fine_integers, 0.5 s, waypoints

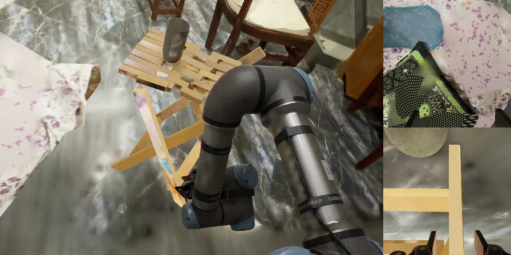R 455 -405 152, 46 35 -82, -63 78 -3, 49. L 369 375 881, 47 3 -88, 3 -100 -1, 88. Camera -6 2 1169, 52 -41 -75, -37 -90 23
45486,-40536,15194,-8630,23905,2357,4872,36868,37481,88134,-30273,-467,-7616,8759

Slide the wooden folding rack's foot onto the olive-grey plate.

47242,-38977,11355,-8643,23973,2356,824,36868,37481,88137,-30272,-467,-7617,8760
